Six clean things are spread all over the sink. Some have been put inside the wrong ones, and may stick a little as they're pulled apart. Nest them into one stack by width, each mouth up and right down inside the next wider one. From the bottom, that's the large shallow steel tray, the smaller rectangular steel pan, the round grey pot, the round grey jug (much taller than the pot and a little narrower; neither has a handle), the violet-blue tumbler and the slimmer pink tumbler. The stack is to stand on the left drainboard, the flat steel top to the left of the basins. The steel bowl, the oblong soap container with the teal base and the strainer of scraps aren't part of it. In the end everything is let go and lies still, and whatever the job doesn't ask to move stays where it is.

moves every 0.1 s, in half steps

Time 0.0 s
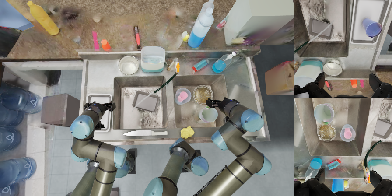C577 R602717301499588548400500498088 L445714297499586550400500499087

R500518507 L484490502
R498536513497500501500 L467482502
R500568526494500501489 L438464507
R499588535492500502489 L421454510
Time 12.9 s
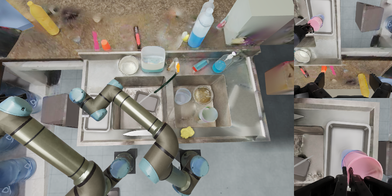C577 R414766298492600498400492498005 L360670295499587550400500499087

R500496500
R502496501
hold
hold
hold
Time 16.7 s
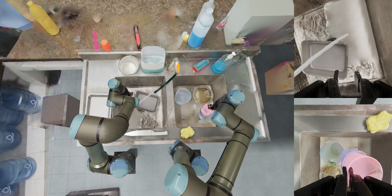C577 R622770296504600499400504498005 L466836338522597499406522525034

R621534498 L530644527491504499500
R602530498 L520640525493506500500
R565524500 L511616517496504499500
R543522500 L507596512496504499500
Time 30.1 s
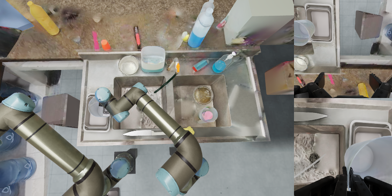C577 R440765300489599500401489499005 L358680295499591542400500498087

R389522487
R410524488
R448528495
R469526496
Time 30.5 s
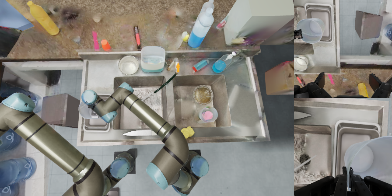C577 R425770298489599500401489498005 L358680295499591542400500498087

R491516499
R496508499
hold
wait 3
R496518502
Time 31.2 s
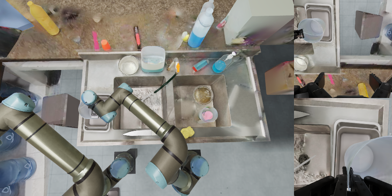C577 R424771298489599500401489498005 L358680295499591542400500498087

R494538506
R495562504
R499572502
R501562498
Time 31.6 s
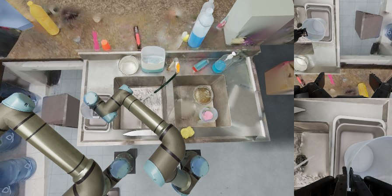C577 R423782299489599500401489498005 L358680295499591542400500498087

R501546498
R500530500
R500526500
R500516500
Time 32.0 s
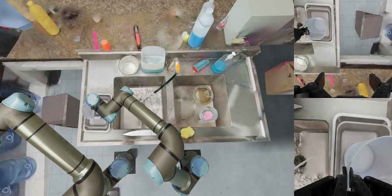C577 R423788299489599500401489498005 L358680295499591542400500498087

R501508498
R500502500500500500518
R501502498500500500518
R500500500500500500518
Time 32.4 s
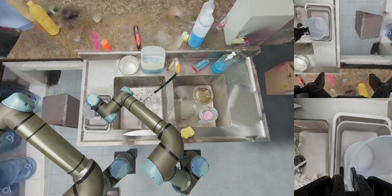C577 R423788299489599500401489498019 L358680295499591542400500498087

R501500498500500500507
hold
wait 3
R502478501
R504458501
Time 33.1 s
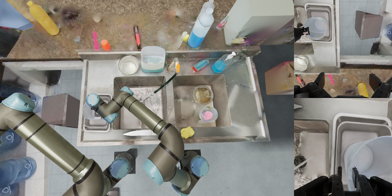C577 R423787298489599500401489498023 L358680295499591542400500498087

R507430500
R509418501
R550440504
R589472503
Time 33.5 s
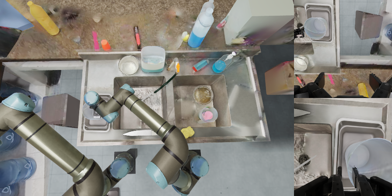C577 R429775298489599500401489498023 L358680295499591542400500498087

R631506500
R641516500503500499500
R651526499
R652528502504500498500
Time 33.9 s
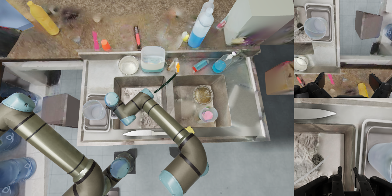C577 R455778298490599501401490498023 L358680295499591542400500498087

R650530501
R650530501504500501500
R650528501504500501505
R650530501504500501505
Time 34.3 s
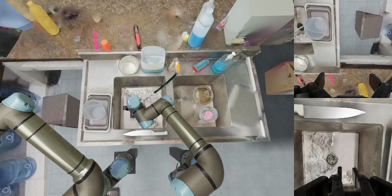C577 R483784298490599503401490498025 L358680295499591542400500498087

R650530501504500498506
R650530501
R651530499504500498500
R651530499504500501500
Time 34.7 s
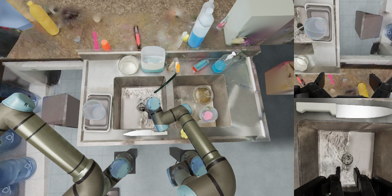C577 R511790297491599505400491498029 L358680295499591542400500498087

R650530498504500501500
R650528501504502501500
R650530501504502498500
R650530501506500499500
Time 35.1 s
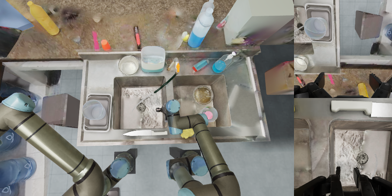C577 R539795297492599508400492498029 L358680295499591542400500498087

R651530499506500499505
R651528499504500501505
R651528499503500499505
R651528499503500499500
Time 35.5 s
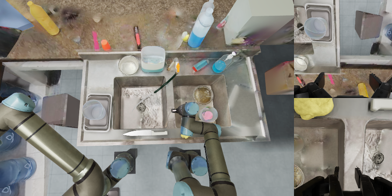C577 R567801297492599511400492498034 L358680295499591542400500498087

R651528499504500498500
R650528498
R650528498504500501500
R650530498
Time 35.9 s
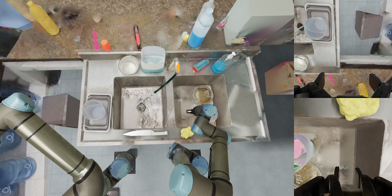C577 R594806297493599513400493498034 L358680295499591542400500498087

R651528499504502501500
R651528499
R654528499504500498500
R653530497
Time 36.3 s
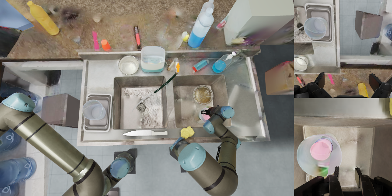C577 R622811296493599515400493498034 L358680295499591542400500498087

R645530497503500499500
R640528499
R615526499503500499500
R595526501
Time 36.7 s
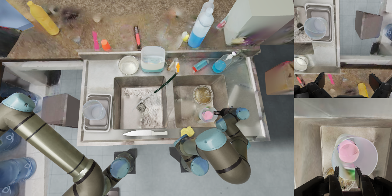C577 R646816296494598516400494498034 L358680295499591542400500498087

R559522501
R542520501
R517512499
R510506499
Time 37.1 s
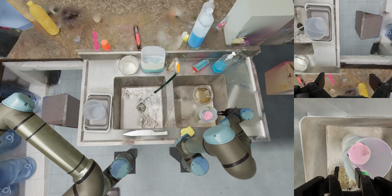C577 R653819296494598517400494498034 L358680295499591542400500498087

hold
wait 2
R500522500
R499542502
R497556501
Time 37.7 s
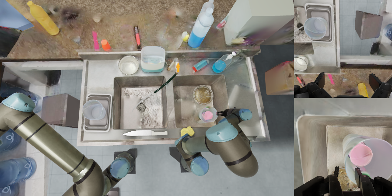C577 R653824296494598517400494498034 L358680295499591542400500498087

R497552501
R496550499
R496550499
R494548501
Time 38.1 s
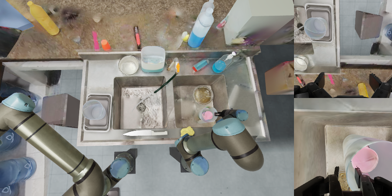C577 R653833296494598517400494498034 L358680295499591542400500498087

R494546501
R496528499500500500466
R497512501500500500466
R498500499500500500467
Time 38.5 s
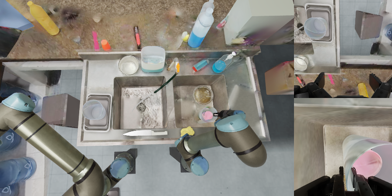C577 R652837296494598517400494498012 L358680295499591542400500498087

R500500500500500500483
R500500500500500500492
R500500500500500500492
R500500500500500500492
hold
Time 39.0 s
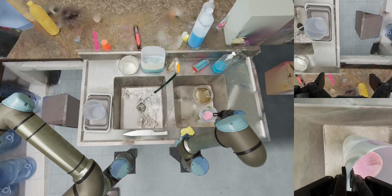C577 R652837296494598517400494498008 L358680295499591542400500498087

R500478500
R500456500
R497412501
R493388503
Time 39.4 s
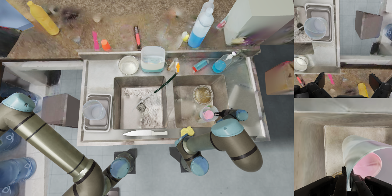C577 R651827296493598517400494498007 L358680295499591542400500498087

R481358504501498498493
R469352504
R450348503500496500493
R438352503
